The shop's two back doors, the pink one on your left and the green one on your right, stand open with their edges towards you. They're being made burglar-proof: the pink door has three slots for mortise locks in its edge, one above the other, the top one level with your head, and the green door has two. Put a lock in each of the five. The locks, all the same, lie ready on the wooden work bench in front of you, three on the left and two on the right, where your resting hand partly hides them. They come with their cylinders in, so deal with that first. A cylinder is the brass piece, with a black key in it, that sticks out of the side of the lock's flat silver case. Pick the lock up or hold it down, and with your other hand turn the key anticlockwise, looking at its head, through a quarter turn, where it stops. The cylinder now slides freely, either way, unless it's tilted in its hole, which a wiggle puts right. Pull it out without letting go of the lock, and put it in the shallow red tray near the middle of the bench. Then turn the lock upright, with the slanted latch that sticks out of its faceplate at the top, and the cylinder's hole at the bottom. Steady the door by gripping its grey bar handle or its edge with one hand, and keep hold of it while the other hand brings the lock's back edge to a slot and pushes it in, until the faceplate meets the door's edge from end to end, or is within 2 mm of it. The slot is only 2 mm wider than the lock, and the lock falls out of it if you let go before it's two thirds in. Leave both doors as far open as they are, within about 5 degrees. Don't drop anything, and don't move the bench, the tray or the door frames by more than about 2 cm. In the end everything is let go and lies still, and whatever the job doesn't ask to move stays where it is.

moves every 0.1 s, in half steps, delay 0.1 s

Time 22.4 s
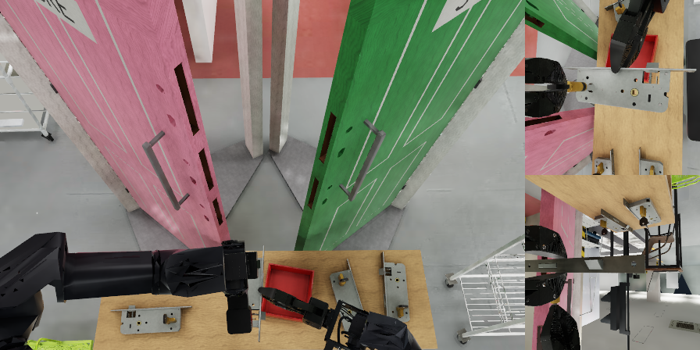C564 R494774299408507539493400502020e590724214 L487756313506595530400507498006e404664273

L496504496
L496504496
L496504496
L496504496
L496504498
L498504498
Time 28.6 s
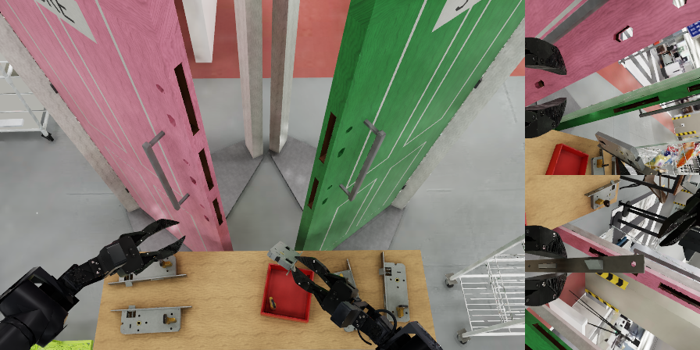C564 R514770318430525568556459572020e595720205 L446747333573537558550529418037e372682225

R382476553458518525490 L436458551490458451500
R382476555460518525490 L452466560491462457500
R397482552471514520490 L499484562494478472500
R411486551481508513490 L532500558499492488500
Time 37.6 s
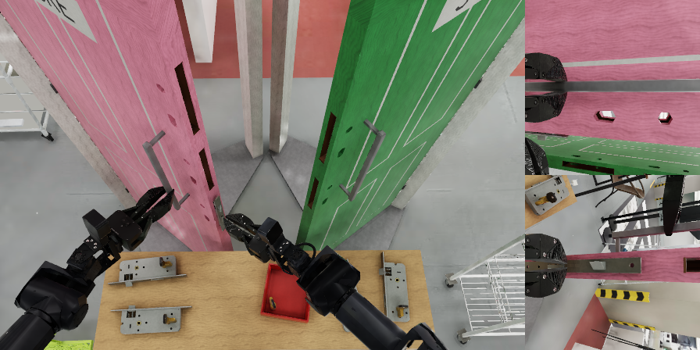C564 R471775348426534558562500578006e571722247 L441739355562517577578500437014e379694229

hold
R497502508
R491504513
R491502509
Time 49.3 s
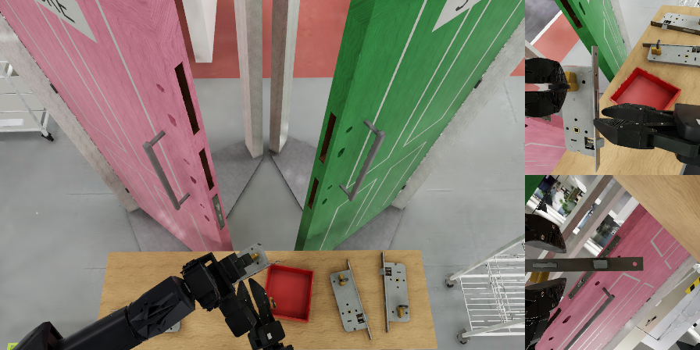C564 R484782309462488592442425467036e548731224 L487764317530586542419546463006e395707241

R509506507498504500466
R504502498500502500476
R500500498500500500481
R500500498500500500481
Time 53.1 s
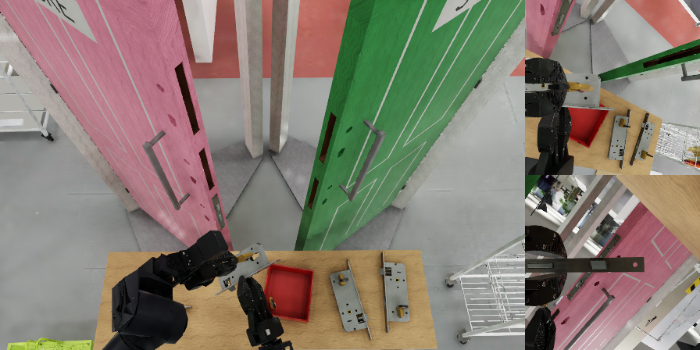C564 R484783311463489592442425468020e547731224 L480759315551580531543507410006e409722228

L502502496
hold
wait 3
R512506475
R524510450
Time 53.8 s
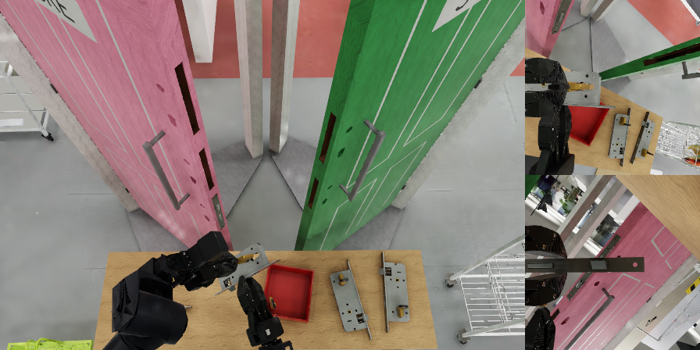C564 R485783310463489592442425468020e548731223 L480759314552580530543507410006e409722229

R544516423494500506490 L516522503499512510495
R554512410491498513490 L531546506495520520495
R574504410478496532490 L549574512491532535495
R584494416465496549490e653478431 L563588517489540543495
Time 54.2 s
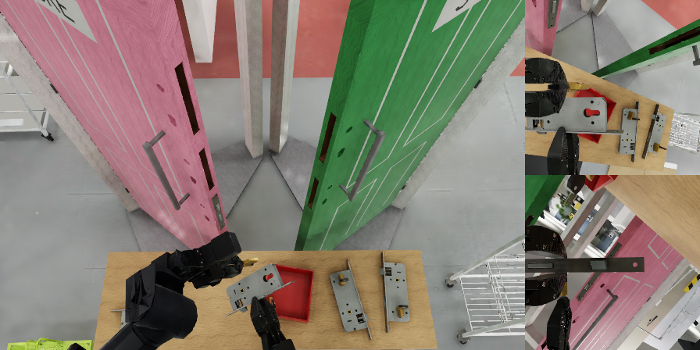C564 R495786295463492592448420472020e560731215 L484766314546586522533507406006e411720236

R591484427460496557490e657458432 L572592521489546545495
R585476432462496559490 L568594523491544545495
R569478451469498548490 L558594522493538539495
R549480462477498538490 L549594516492532533495
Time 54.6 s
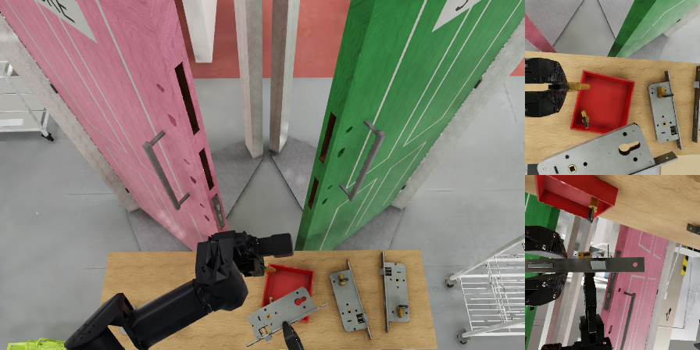C564 R513786280461503592481402495020e589724204 L498786316523597504500504400006e427713257

R521484482489498521490 L527594512496518522495
R506492496498500506490 L515594507499508512495
R494494500 L500582502
R496496498 L498568496
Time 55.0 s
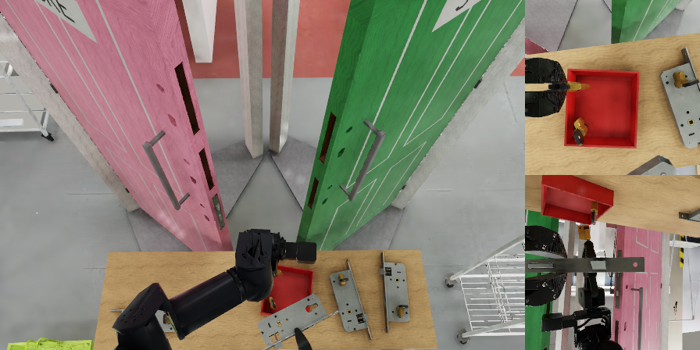C564 R518784277460505591493400502020e597719202 L504805318510599500487501401006e444711261

R498496498 L500546498
R498496500 L500532500
L502516500500500500520e507484516
L497502508500502502520
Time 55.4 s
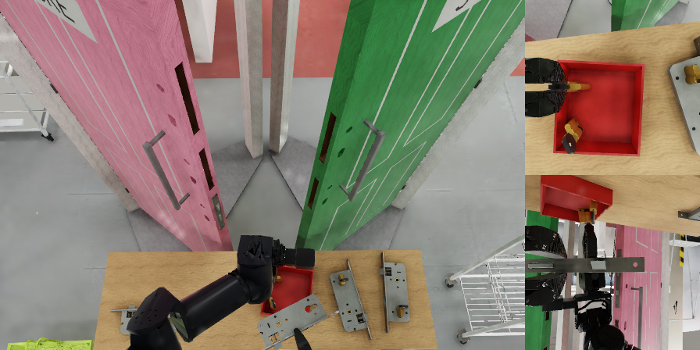C564 R518784277460505592494400502020e597719202 L504814317510599499488500401006e449711260

L496500504500500502517
L496498506502500502508
hold
hold
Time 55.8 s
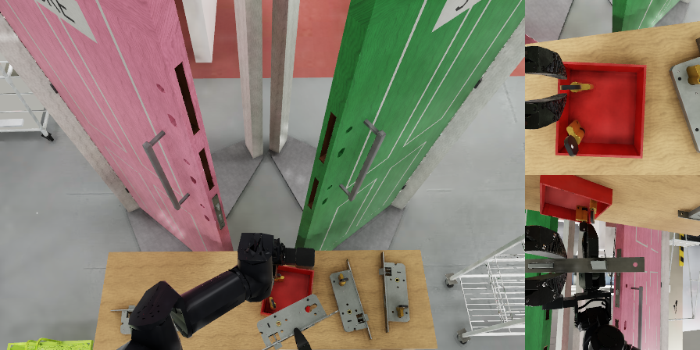C564 R517783277460504592494400502020e597719202 L504814318510600499487500401024e449709262

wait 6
L500472500
L500444500
L491410509504496494500
L477390512505492488500
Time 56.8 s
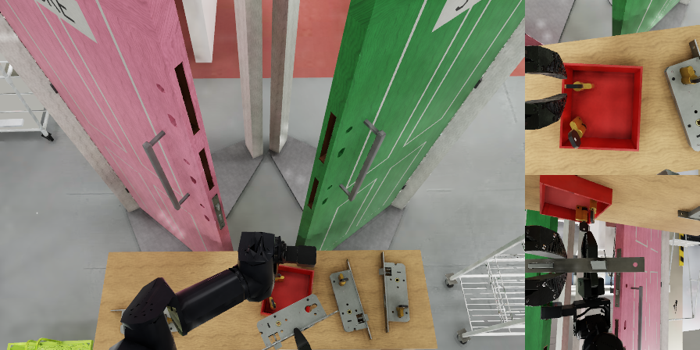C564 R517783277460504591494400502020e597719202 L504807317510600499488500401025e443708263

R493486519494498506490 L447386522510484475500
R487470539489498515490 L428392529515476465500
R481446570484498525490 L406404527517470459505
R476432586480498532490 L407408523517470457505
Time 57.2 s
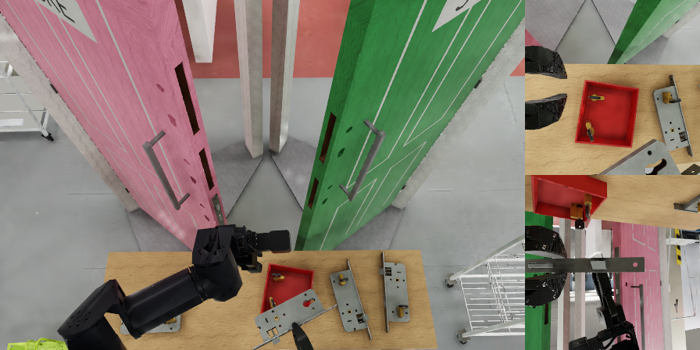C564 R516780281458508591501400509020e600717205 L493784322528595510502510400025e419708259

R471416596479498538490 L403408523517470457506
R467410595475496540490 L403408523517468457500
R464400587473496544490 L401410523517468457500
R464394583473496546490 L401410523517468457500
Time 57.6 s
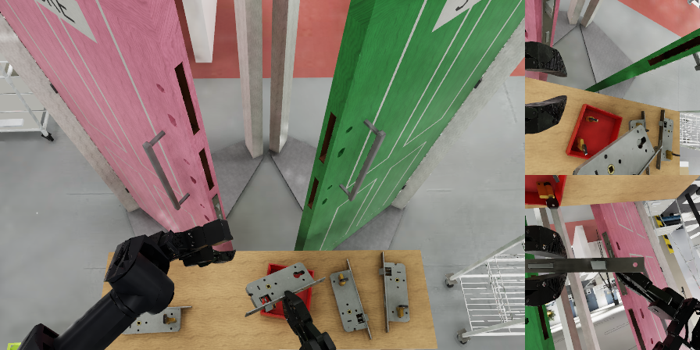C564 R510766298454513588526408528020e607712212 L476765328552580530527518405031e398710239

R459390575471496548490 L397410524515468457505
R461388571471496548490 L395410524515468459505
R459382565472496550490 L396412526517468459506
R460382561470496550490e489510515 L397410524517468459500
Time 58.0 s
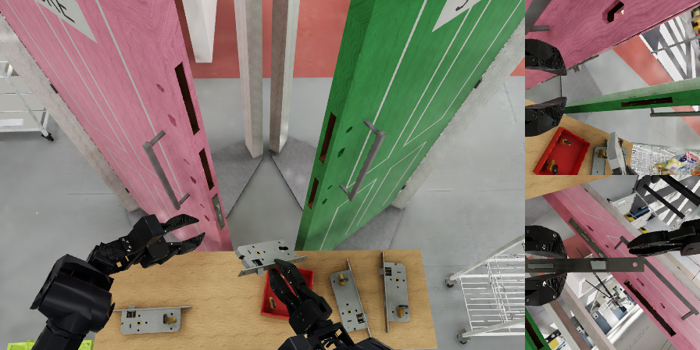C564 R502747312447517583553431548020e609709218 L457745333566556551551516416035e390711219

R458382557470496550490e479518514 L400416525515468459505
R460382555470496552490 L404416529515468459500
R460384555470494550490 L421424540515472461500
R462382557472496550490 L439432549513474465500
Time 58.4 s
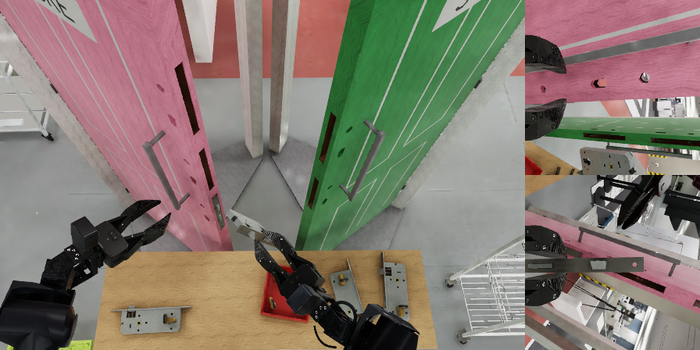C564 R494727323438517577570468563020e604713223 L440727339566529569571507430040e394716209

R460400555477498542490 L484462557508484477500
R456420555481496536490 L518488561505492490500
R460460551489496519490 L538502555502498498495
R463484547498498506490 L540504549502500500495
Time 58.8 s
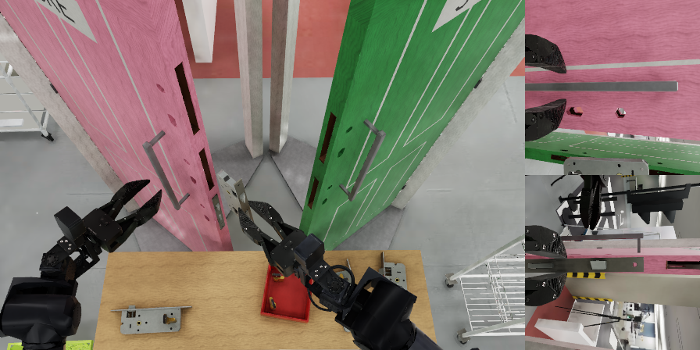C564 R486710333433512574574498567020e594718231 L437721350561517577578500438040e400720213

R476500524 L524502528502502500460
R484498501 L511500509500502500462
R492496497 L498500502500500500472
R492496497 L500500500500500500487
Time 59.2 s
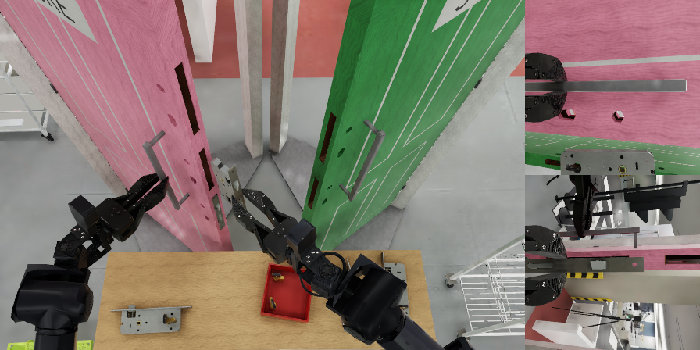C564 R483710338433512574574499567020e590720235 L441722355561517577578500438014e402721219

R492494497 L500500500500500500487
R494494496 L500500500500500500487
R494496496
R496496498
R498498498
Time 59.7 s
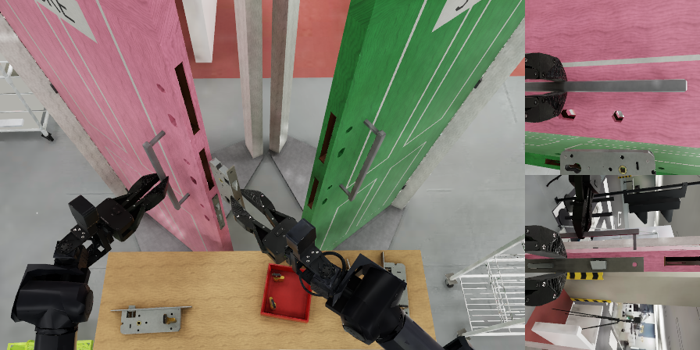C564 R482710338433512573574499568020e590720235 L441722355561517577578500438014e402721219

hold
hold
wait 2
R494500504500502500490
R487500511
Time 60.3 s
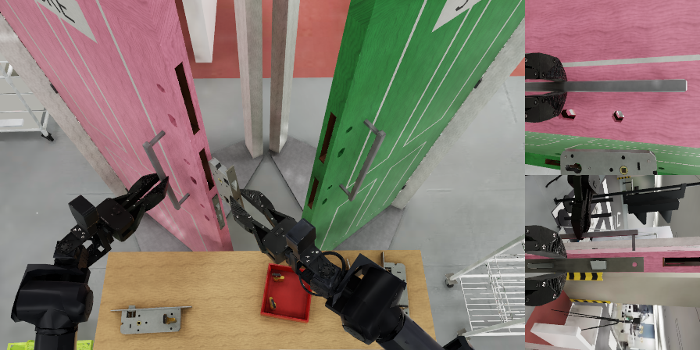C564 R482709338433512573573500568020e589720236 L441722355561517577578500438014e402721219

R483498515500504500490
R485498517
R489500511
R493500509
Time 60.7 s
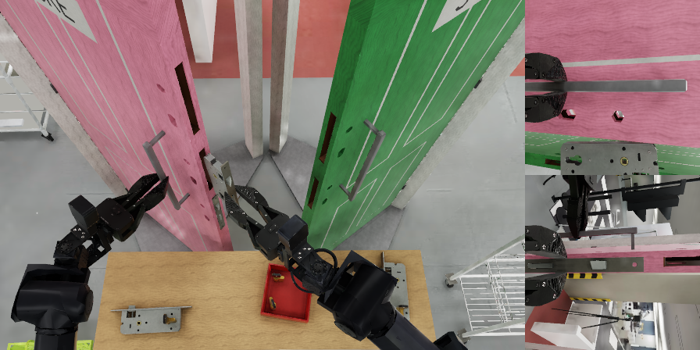C564 R479709340434511574575500567020e586721238 L441722355561517577578500438014e402721219

R494500506
R494500506
R494500502
R494500500
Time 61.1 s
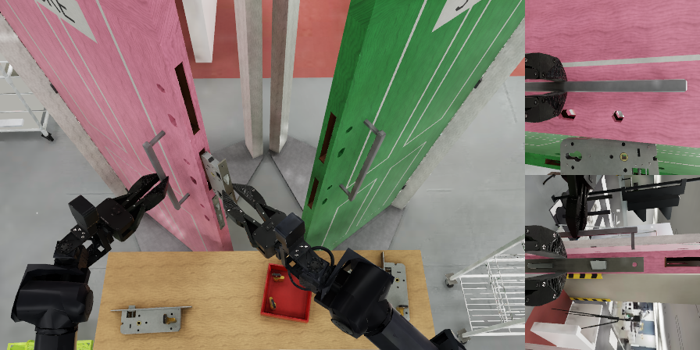C564 R477709341434511574575500566020e584721239 L441722355561517577578500438014e402721219

R494498498
R496498498
R496498498
R494498498
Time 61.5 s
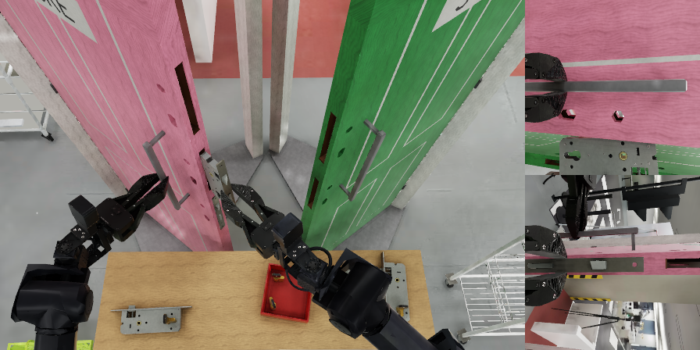C564 R477709341434512574575500566020e584721239 L441722355561517577578500438014e402721219

R496498502502496500490
R496498504502492500490
R499498508500488500490
R499498512500486500490
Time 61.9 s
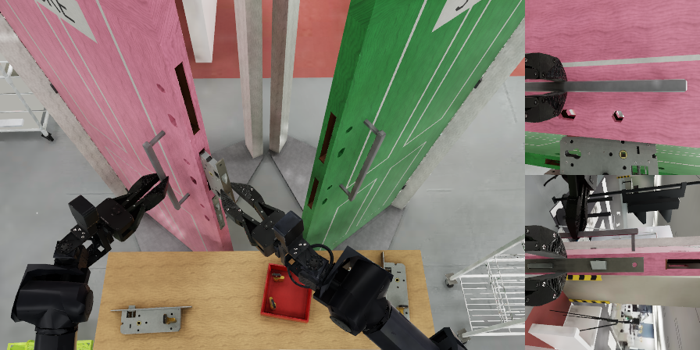C564 R477709342432511572573499569020e585720240 L441722355561517577578500438014e402721219

R501498508500490500490
R500498504
hold
hold
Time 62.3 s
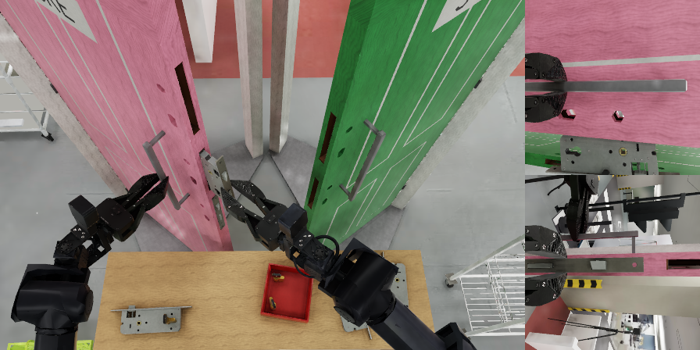C564 R476709343428511568569499572020e586719242 L441722355561517577578500438014e402721219

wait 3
R495500508504496504490
R491502515507490508490
R485508517507492510490
R483514517507496508490
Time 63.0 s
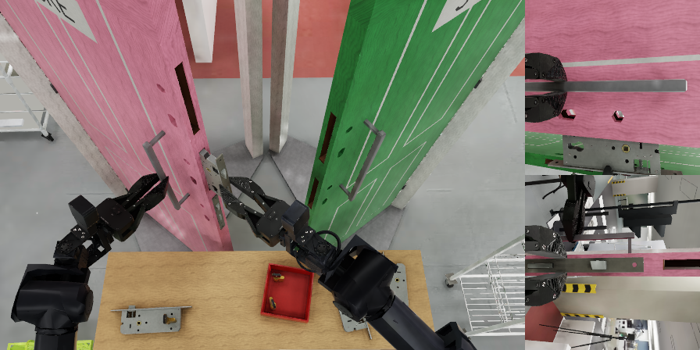C564 R475709345425506566566500575020e585719242 L441722355561517577578500438014e402721219

R477514518504498506490
R477514518
R483508513
R487504511502500502490
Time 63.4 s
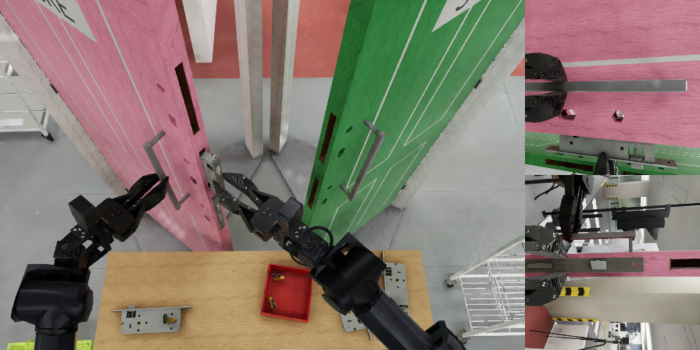C564 R471711348424502565565500576020e581720243 L441722355561517577578500438014e402721219

R487504509
R487506509
R487504509
R489502509
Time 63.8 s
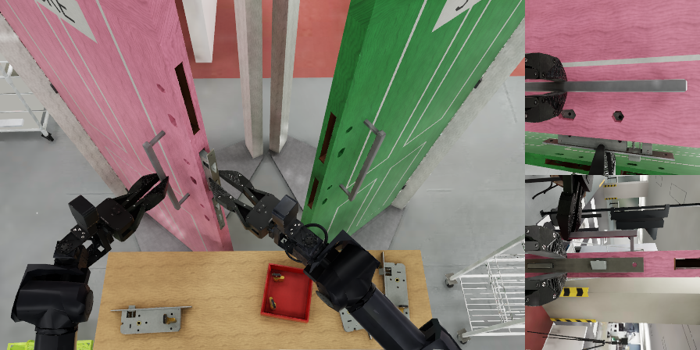C564 R469712350424501565565500576020e578721245 L441722355561517577578500438014e402721219

R488504507
R490504507
R494504502
R496504500
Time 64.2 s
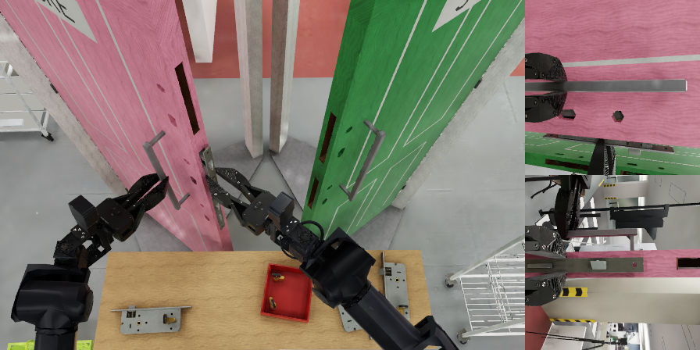C564 R467712352424500565565500576020e576721246 L441722355561517577578500438014e402721219

hold
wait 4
R500502498498500500514
R500502500498500500508
R500502500500500498506
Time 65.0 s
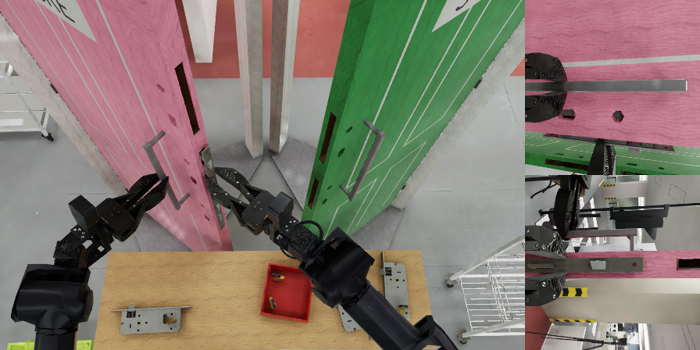C564 R467711352424500564564500576023e576721246 L441722355561517577578500438014e402721219

R502508500
R502508500
R502506500
R502506500
R509500491
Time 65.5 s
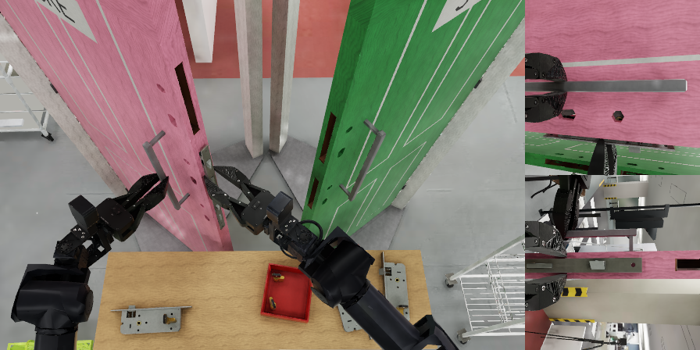C564 R467711352424500565565499576027e576720246 L441722355561517577578500438014e402721219

R517494485500498502500
R519488485500496502500
R521488486500496502500
R513490491500498500481
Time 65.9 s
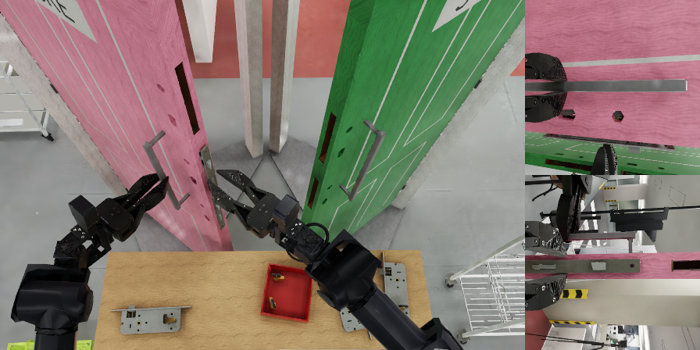C564 R470711349422500563563500578027e579720245 L441722355561517577578500438014e402721219

R506496498500498500481
R500496500500500502485
R502496504500500502495
R502498502
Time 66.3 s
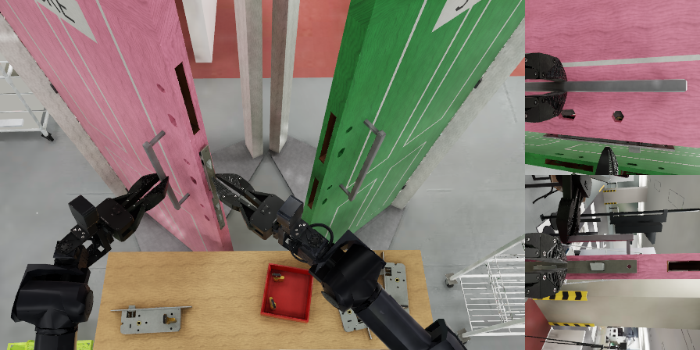C564 R471710348422500562562500578007e581720244 L441722355561517577578500438014e402721219

hold
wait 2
R494500506
R491502513
R491502511
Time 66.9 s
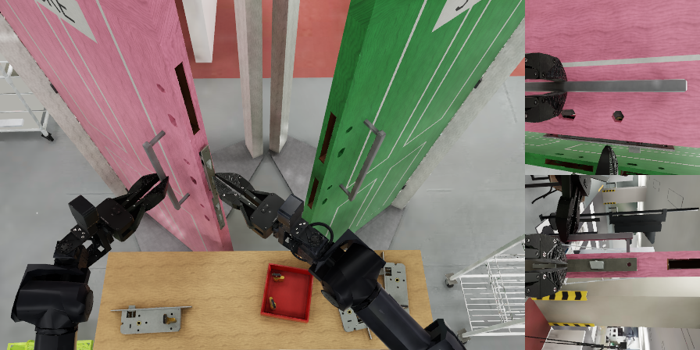C564 R470710349422500562562501578006e580720245 L441722355561517577578500438014e402721219

R490504507
R488504507
R488504507
R488500503
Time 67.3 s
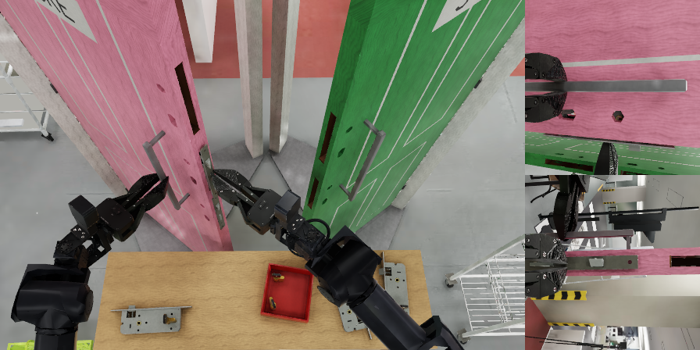C564 R469710351422500563563501578006e578720246 L441722355561517577578500438014e402721219

R486496499
R490496499
R494498498
hold
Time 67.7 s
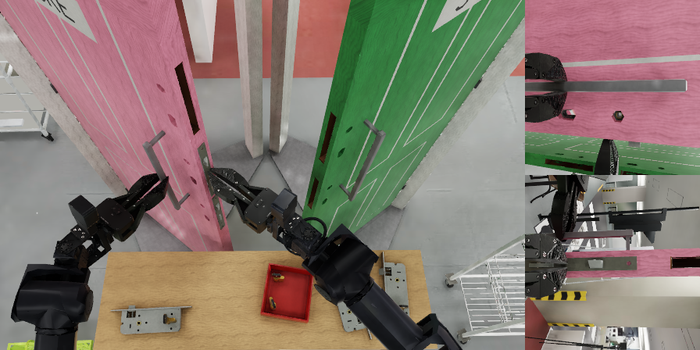C564 R468710352422500562562501578006e577720247 L441722355561517577578500438014e402721219

R496498498
R496498498
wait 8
L500500500500500500529
L500500500500500500529
L500500500500500500525
L500500500500500500512
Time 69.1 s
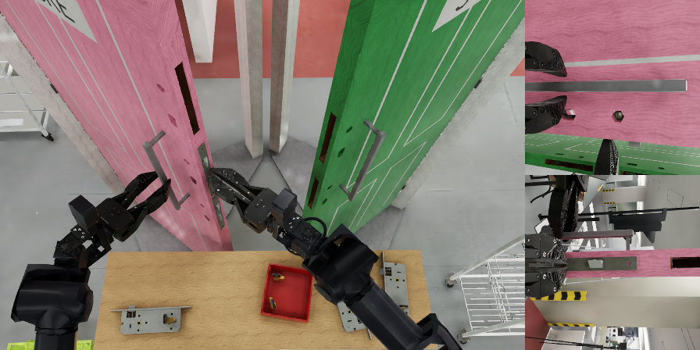C564 R468710352422500562562501578006e577720247 L441722355561517577578500438034e403721219

hold
hold
hold
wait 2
R517500483502500498514 L484496479
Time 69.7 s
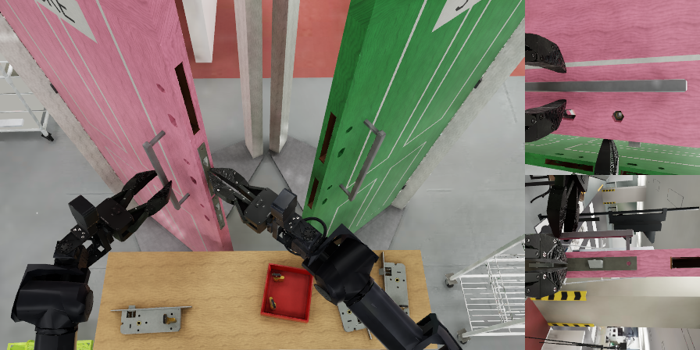C564 R468710352422500562562501578006e578720246 L441722355561517577578500438042e402721218

R538500465502500498514 L467490458
R566516443492500499530 L449510430492494503500
R579528430484498499524 L443530410486490505500
R579552424470496498519 L461568405477482510500
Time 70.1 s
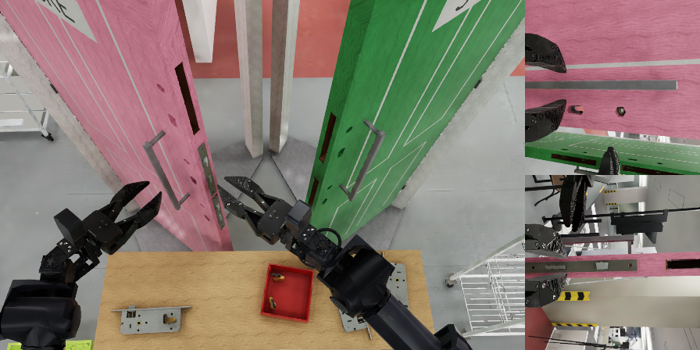C564 R476711343422503562562503578027e586719240 L435722345560519578579499439042e400720209

R573570422460494497509 L475596410467476512500
R569580423453494493500 L494606412465474511500
R567584425451494494500 L494606416465474511500
R565584427453494493500 L500606418465474511500
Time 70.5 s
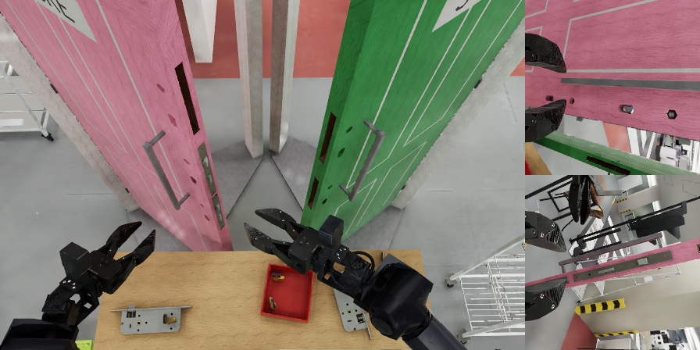C564 R491726328419522554559525577041e601714229 L430741328543542580589493455042e403720192

R567588429451496494500 L498604420465474511500
R565584431452496496500 L502604420467476510500
R563582433454494495500 L502604420467476510500
R554570448464496495500 L504606419465474509500
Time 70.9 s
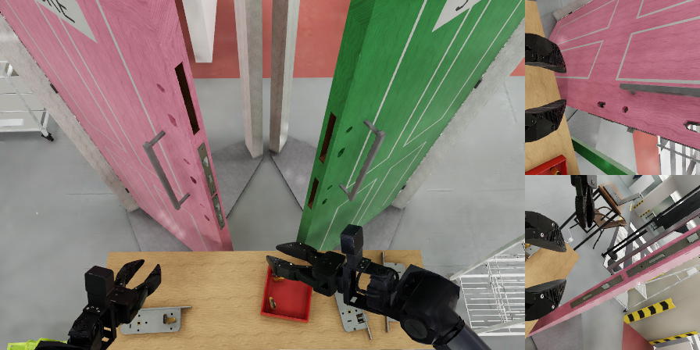C564 R503743312418541539556549567041e610707223 L428763312523564573597493475042e411722183

R545556461471498494500e511488491 L504604421465474509500
R522530476484498497500e502498494 L505602425467476508500
R510510495 L505602427467476508500e548514498
L504602442473480508500e532508500
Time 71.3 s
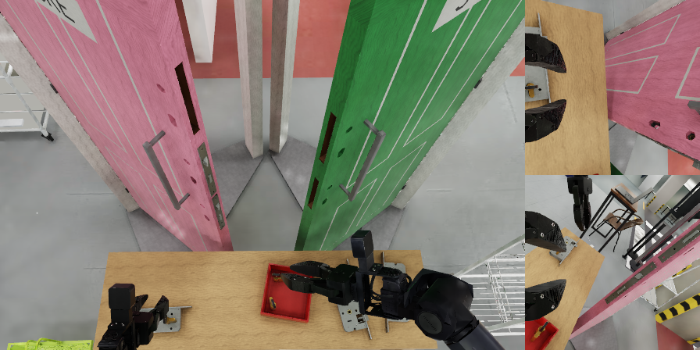C564 R510752306419549530557558559041e613704222 L427785295505582557600497496042e423725181

L505600456480486505500
L504586476490492501500
L505572488
L502540494e480496501
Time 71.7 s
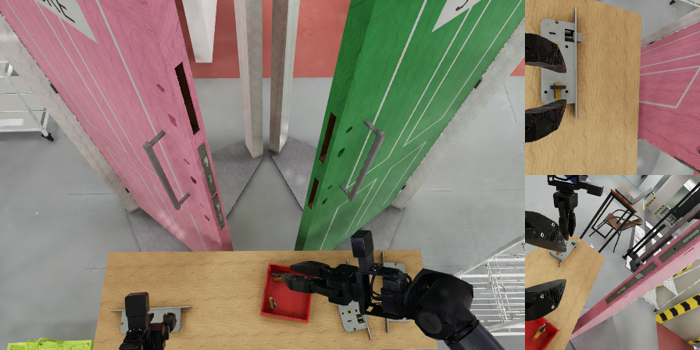C564 R510752306418549530557558559041e613704222 L427803289498588548600500505042e428726181

L500516494e480496501
hold
hold
hold
